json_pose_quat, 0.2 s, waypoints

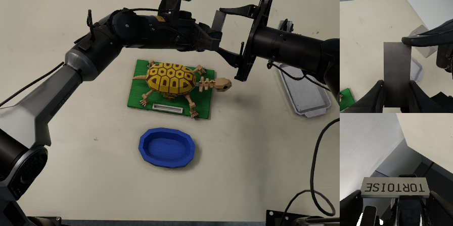R 387 -102 275, 50 81 -31, -78 26 -57, 69. L 386 -83 261, 31 -77 -56, -60 -61 52, 25. Camera 7 -7 865, 33 1 -94, 0 -100 -1
{"right": {"position": [0.387, -0.102, 0.275], "rotation": [0.577, -0.598, 0.545, 0.111], "gripper": 0.069}, "left": {"position": [0.386, -0.083, 0.261], "rotation": [0.378, 0.853, -0.226, 0.281], "gripper": 0.025}}

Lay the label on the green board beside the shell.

{"right": {"position": [0.391, -0.103, 0.271], "rotation": [0.575, -0.598, 0.548, 0.106], "gripper": 0.062}, "left": {"position": [0.387, -0.083, 0.260], "rotation": [0.377, 0.853, -0.224, 0.282], "gripper": 0.015}}
